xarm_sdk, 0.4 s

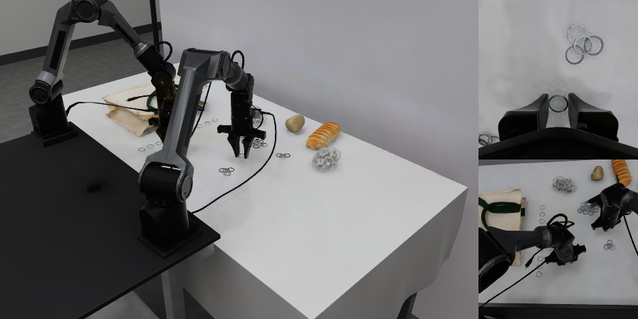R 394 -89 36, 1 -2 -100, -48 88 -2, 21. L 250 67 44, 1 -2 -100, -32 95 -2, 21. Camera -383 -967 727, 56 64 -52, 75 -66 0
right.set_servo_cartesian([394.2, -89.3, 35.7, -178.6, 0.0, -151.1])
right.set_gripper_position(182)
left.set_servo_cartesian([249.7, 67.0, 44.5, -179.0, 0.0, -161.6])
left.set_gripper_position(181)

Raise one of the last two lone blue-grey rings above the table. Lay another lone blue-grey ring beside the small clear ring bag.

right.set_servo_cartesian([293.4, -20.9, 124.3, -213.8, -2.1, -161.0])
right.set_gripper_position(96)
left.set_servo_cartesian([224.6, 141.1, 132.3, -179.9, 0.2, -161.8])
left.set_gripper_position(119)
